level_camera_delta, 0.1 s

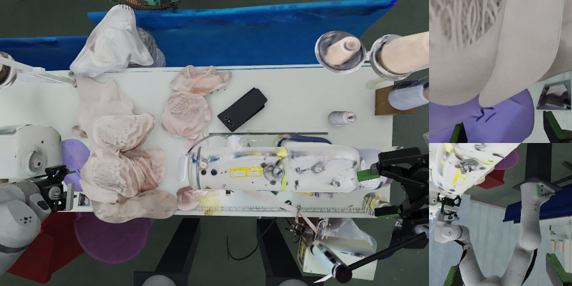R 262 493 -129, -77 52 -35, 52 22 -82, 88. L -557 845 -195, 14 99 -1, 1 -1 -100, 83. Camera 909, -6 100 -6, 100 6 0

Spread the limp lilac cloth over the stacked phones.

R500500500500500500500 L498503499500500500499
